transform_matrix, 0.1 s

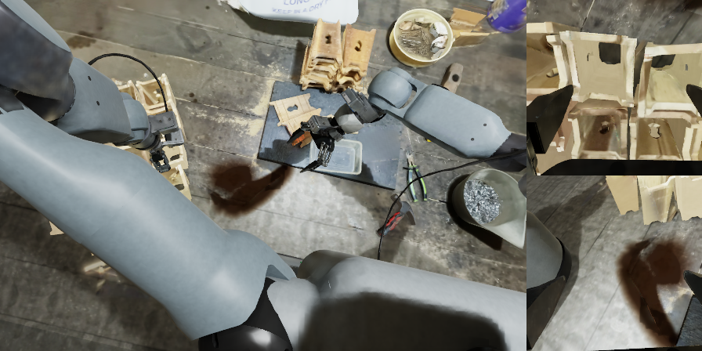R 322 169 297, -54 61 -58, 83 50 -25, 101. L 266 543 250, 6 4 -100, -87 -49 -8, 96. Camera 86 226 1069, 21 2 -98, 21 -98 3
right matrix: -0.134 0.830 -0.542 0.322 0.620 0.497 0.607 0.169 0.773 -0.254 -0.581 0.297; gripper: 0.101
left matrix: 0.490 -0.869 0.063 0.266 -0.872 -0.488 0.040 0.543 -0.004 -0.075 -0.997 0.250; gripper: 0.096

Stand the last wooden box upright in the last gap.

right matrix: -0.136 0.830 -0.541 0.322 0.620 0.497 0.607 0.169 0.773 -0.253 -0.582 0.297
left matrix: 0.497 -0.866 0.055 0.264 -0.868 -0.495 0.042 0.542 -0.009 -0.068 -0.998 0.253; gripper: 0.101
